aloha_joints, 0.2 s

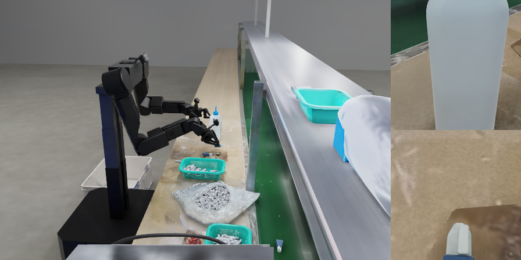R joints -16 -7 30 -87 5 -32 57, 500 -28 52, 76 0 -65, -2 -100 -3, 23. L joints -4 -34 3 93 35 -43 -9, 407 251 106, 72 -67 -14, -68 -73 1, 96. Camera 554 -1829 788, -9 93 -34, 100 10 0
[-0.066, -0.593, 0.044, 1.623, 0.608, -0.750, -0.152, 0.96, -0.281, -0.121, 0.525, -1.519, 0.084, -0.552, 0.992, 0.23]

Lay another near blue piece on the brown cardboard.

[-0.066, -0.593, 0.044, 1.623, 0.608, -0.750, -0.152, 0.96, -0.264, -0.112, 0.532, -1.478, 0.074, -0.550, 0.957, 0.00]
